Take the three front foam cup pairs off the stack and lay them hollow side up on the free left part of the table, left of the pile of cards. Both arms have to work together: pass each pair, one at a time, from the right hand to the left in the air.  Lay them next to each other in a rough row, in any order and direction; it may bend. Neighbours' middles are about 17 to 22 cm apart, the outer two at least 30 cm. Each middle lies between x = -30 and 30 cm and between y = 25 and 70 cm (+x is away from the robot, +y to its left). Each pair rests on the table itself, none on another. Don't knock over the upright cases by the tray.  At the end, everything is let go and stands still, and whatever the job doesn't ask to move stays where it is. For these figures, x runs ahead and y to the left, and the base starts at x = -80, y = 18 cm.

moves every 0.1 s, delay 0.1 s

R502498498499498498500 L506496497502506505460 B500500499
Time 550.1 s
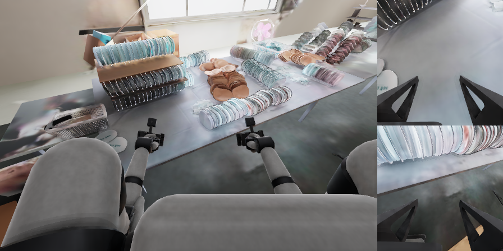C546 R584659383511567574598482501089e575605266 L448660384491567574598517497089e455604266

R508498495497496496500 L513495491503511509460
R510496493497495495500 L517494488504515512466
R513495493496495494500 L516498484503517514486
R512495492496493494500 L517495484504519515500
R512495491495492493500 L517492485505519515500
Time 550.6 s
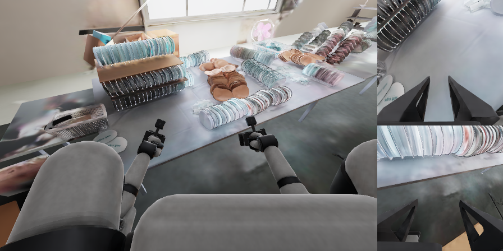C546 R586656381510568572597476509089e579603265 L456654381497559581590537477039e449603261

R516494491495492492500 L518493485505519515500
R515493491495492492500 L518494485505519516500
R516492491495492491500 L518493485505519516500
R516491491495492491500 L518492486505519516500
R516491491494491492500 L518491487505519516500
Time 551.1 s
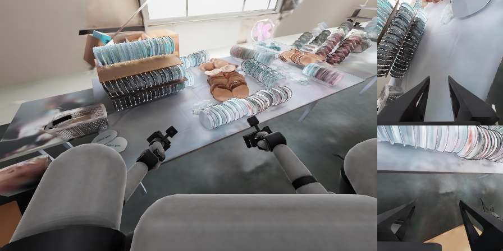C546 R591653378509572568590465525089e589599263 L467648374510550586564563456039e437598255

R516492491494491492500 L518491487504519516500
R516491492495492491500 L518488489505519516500
R515491491495492491500 L518487490506519516500
R515492491495492492500 L518490488505519516500
R517491491495492492500 L518490488505519516500
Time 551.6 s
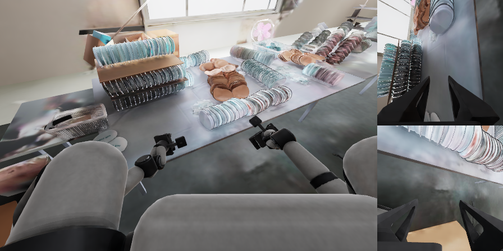C546 R596648374509577563579456543089e600590262 L480642367528547584521582447039e427588256

R517491491495492491500 L518489490506519516500
R515490492495492491500 L518488490506519516500
R515491492495492492500 L517489489505519516500
R516490492495492492500 L518489489505519516500
R516490491495491491500 L517489490506519516500
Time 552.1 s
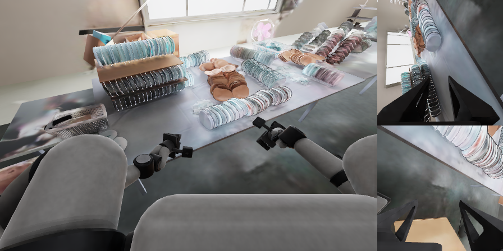C546 R602644370511581558565450557089e609581261 L491635360544547577480588457039e421580259

R514489492495491491500 L518489490506519516500
R514490493495491492500 L517489490506519517500
R514489493495491492500 L518488489506519516500
R514489493496492492500 L518488490506518516500
R513490493496492492500 L518489490506518517500
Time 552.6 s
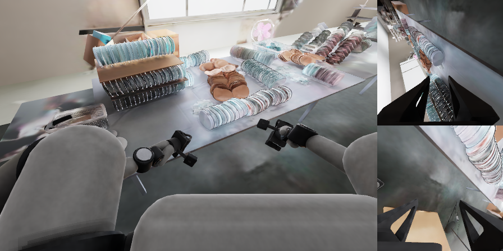C546 R608639366513583554549447570089e615570261 L503629354555553565444581481039e418572264

R513492493496492493500 L518489490506519516500
R511492494496493494500 L517488491506519516500
R510493495496495494500 L516489492506516515500
R508494495497495495500 L516489493506515514500
R507494496498495496500 L515491493505514512500
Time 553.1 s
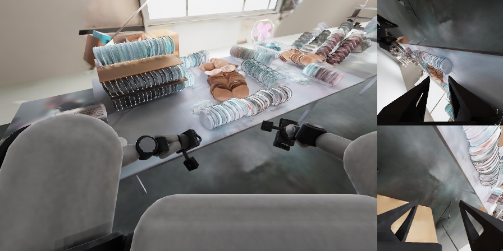C546 R611636364516585550536447577089e619563260 L511624348558562553424565508039e418566269

R508495495497496496500 L514491495505512510500
R505497496498498497500 L508495499503506506500
R502498499 L503499501
R502499499 L499501502
R502499499 L499502501
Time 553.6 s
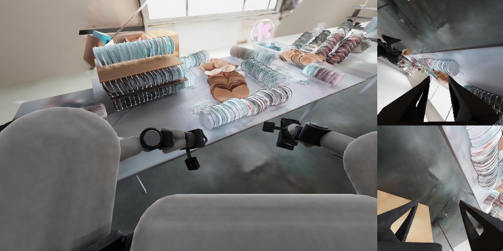C546 R613635363517585550531448579089e620560260 L516621346558565549420555522039e419564272

R502499499 L499502501
R502499499
R502499499
hold
hold
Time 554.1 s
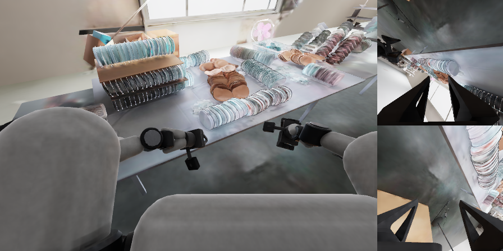C546 R613635363517585550530448580089e620560261 L516621346558565549419555522039e419564272

B504497503
B508494507
B512491509
B514489510
B515488511
B515488511
B515487511
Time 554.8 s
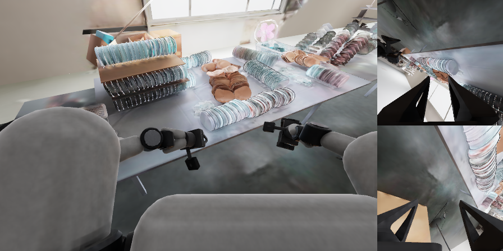C545 R613633364518585549531448579089e619558261 L516619348558565548420555523039e418563275

B515487511
B515487511
B515488511
B515488511
B515488511
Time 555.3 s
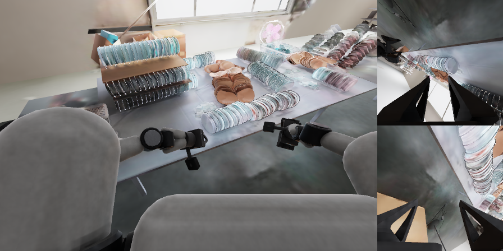C545 R613632364517585550529448580089e621557261 L516618346557565549419555521039e420562271

B515488511
B515488511
B515487511
B514487511
B514487511
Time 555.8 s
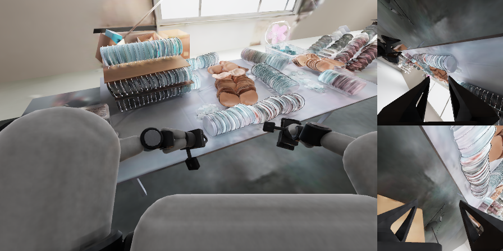C545 R609633365517585550529448580089e617557262 L512619347557565549419555521039e416562272

B515488511
B515488511
B515488511
B515488511
B515487510
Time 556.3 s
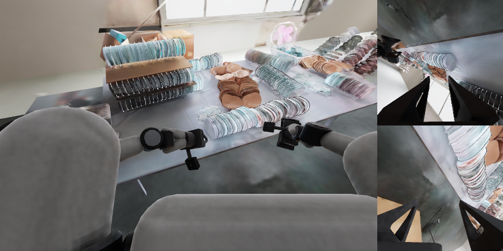C546 R613634364517585549530448580089e620559262 L516620347558565549419555522039e419564272

B515487510
B515487511
B515488511
B515488511
B515488511
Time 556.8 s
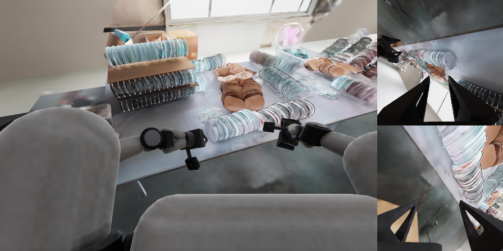C545 R613635363517585549530448580089e620559260 L516621346558565549419555522039e419564272

B514488511
B514487511
B514487511
B515487511
B515487511
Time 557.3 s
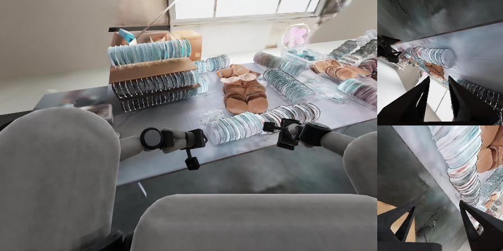C545 R610635365517585549530448580089e617560262 L513621348558565549419555522039e416565274

B515488511
B515488511
B515488511
B515488511
B515487511
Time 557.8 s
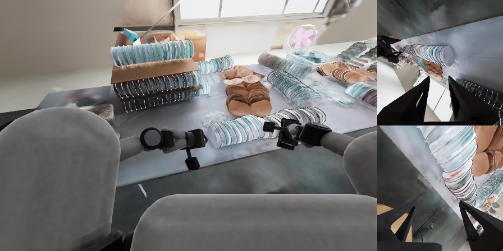C546 R614635366517585550529448580089e622560264 L517621349557565549419555521039e421564273

B515487511
B514487510
B514488510
B514488511
B515488511
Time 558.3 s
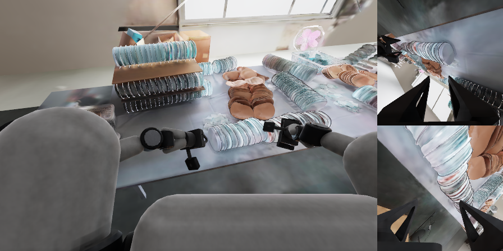C546 R612637359517585549530448580089e620562257 L515623342558565549419555522039e419567268

B515488511
B515487511
B515487511
B515487511
B515487511
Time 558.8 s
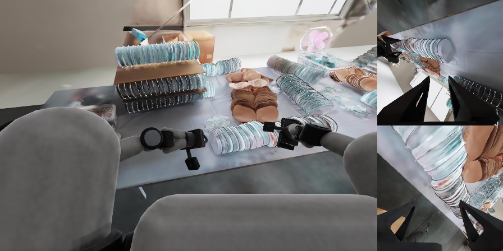C545 R613633364517585550529448580089e621558262 L516619347558565549419555521039e420563272

B515488511
B514488511
B514488511
B514488511
B515487510
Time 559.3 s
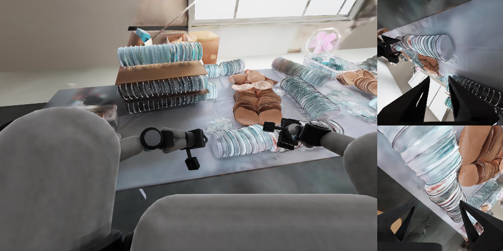C545 R612632367517585549530448580089e619557264 L515618350558565549419555522039e418562276

B515487511
B515487511
B515487511
B514488511
B514488511
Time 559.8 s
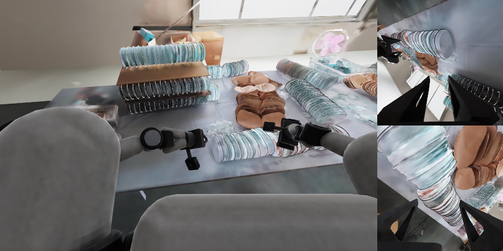C545 R614633366517585550529448580089e622557263 L517619348557565549419555521039e421562274

B514488511
B514488511
B515487511
B515487511
B515487511
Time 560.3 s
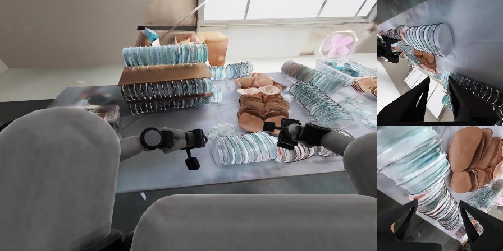C545 R611634366516585550529448580089e619559264 L514621348557565550419555521039e418564272

B515487511
B514488511
B514488511
B514488511
B515488511
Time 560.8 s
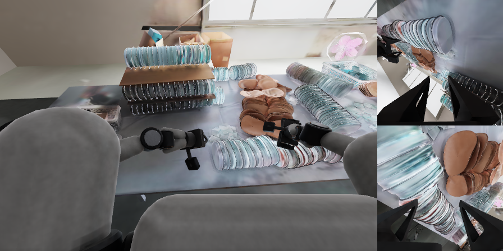C545 R611634364517585549530448580089e618559262 L514621347558565549419555521039e418564272

B515487511
B515487511
B514487511
B514487511
B514488511
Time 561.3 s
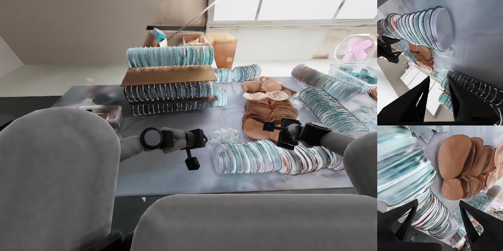C546 R614634361518585549531448579089e620558259 L516620346558566548420555523039e419563273

B514488511
B515488511
B515488511
B515487511
B514487511
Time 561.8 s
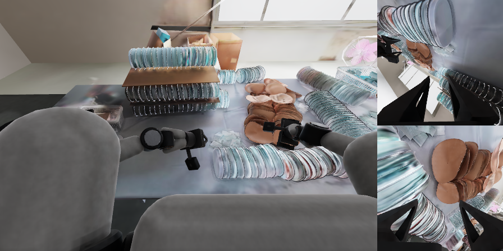C545 R613634365517585549530448580089e620559262 L516620348558566549419555522039e420563273

B514487510
B514487510
B514488511
B515488511
B515488511
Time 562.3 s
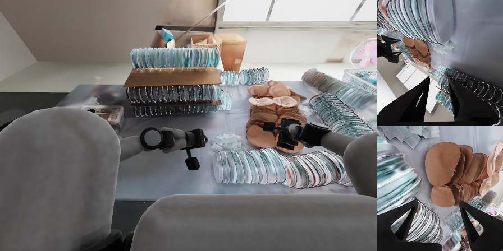C545 R616635368516585550529448580089e624559266 L519621350557566550419555521039e424564274

B515487511
B514487511
B514487511
B514488511
B514488511
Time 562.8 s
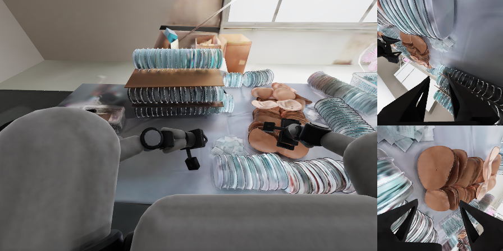C546 R613634366517585550529448580089e621559264 L516620348557566549419555521039e420563273

B514488511
B514487511
B515487511
B515487511
B511491507
